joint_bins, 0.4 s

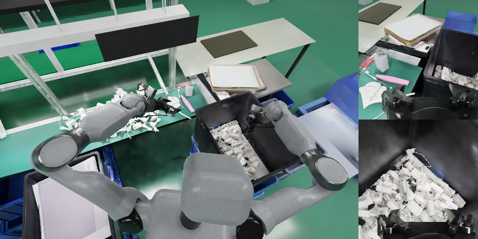R joints -123 -32 86 80 39 -27 -64, 575 -321 122, 22 24 -95, 95 -29 14, 84. L joints 82 48 -52 -106 -127 20 17, 556 110 308, 54 -58 -61, -68 -73 10, 87. Camera -93 48 1134, 56 3 -83, 10 -99 3

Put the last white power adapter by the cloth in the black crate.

157 133 112 128 127 132 110 252 128 128 128 128 128 128 128 254
